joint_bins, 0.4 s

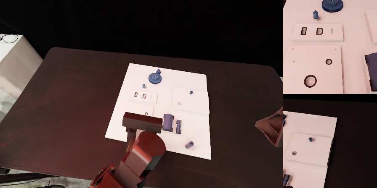R joints -1 71 71 -42 -1 1, 331 -252 221, 75 1 -66, -1 -100 -2, 27. L joints -39 95 48 7 -23 -18, 352 30 51, 80 -16 -58, -19 -98 1, 30. Camera 225 38 528, 53 0 -85, 1 -100 1

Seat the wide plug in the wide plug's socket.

128 128 128 128 128 128 91 128 133 124 135 129 129 103
